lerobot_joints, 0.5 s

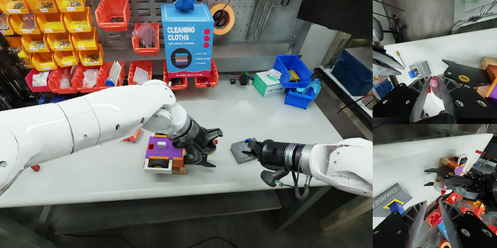R joints 82 -50 -107 -124 -17 -7 -21, 460 -197 144, 63 52 -57, -1 74 67, 26. L joints 144 74 -139 -84 -7 -35 -23, 485 -107 117, 14 -52 -84, 16 85 -50, 13. Camera 96 17 658, 68 -8 -73, -12 -99 0
{"right_j1.pos": 82.1, "right_j2.pos": -49.6, "right_j3.pos": -107.4, "right_j4.pos": -124.2, "right_j5.pos": -16.6, "right_j6.pos": -6.9, "right_j7.pos": -21.0, "right_grip.pos": 31, "left_j1.pos": 144.0, "left_j2.pos": 74.1, "left_j3.pos": -139.2, "left_j4.pos": -84.1, "left_j5.pos": -6.7, "left_j6.pos": -34.9, "left_j7.pos": -22.7, "left_grip.pos": 16}

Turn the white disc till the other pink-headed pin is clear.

{"right_j1.pos": 82.1, "right_j2.pos": -49.6, "right_j3.pos": -107.4, "right_j4.pos": -124.2, "right_j5.pos": -16.6, "right_j6.pos": -6.9, "right_j7.pos": -21.0, "right_grip.pos": 31, "left_j1.pos": 144.0, "left_j2.pos": 74.1, "left_j3.pos": -139.2, "left_j4.pos": -83.8, "left_j5.pos": -6.7, "left_j6.pos": -35.0, "left_j7.pos": -22.7, "left_grip.pos": 34}
